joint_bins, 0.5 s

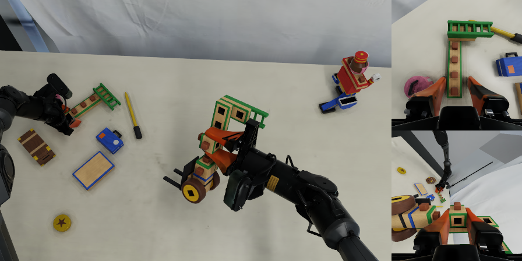R joints 7 81 -42 -67 -48 -8, 312 -58 302, 52 84 -15, 49 -16 86, 31. L joints 13 138 -99 -37 50 84, 513 342 18, 34 -36 -87, -72 -70 1, 50. Camera -17 -42 989, 46 2 -89, 4 -100 0

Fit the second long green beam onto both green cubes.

128 128 128 128 128 128 0 128 129 127 128 129 128 0
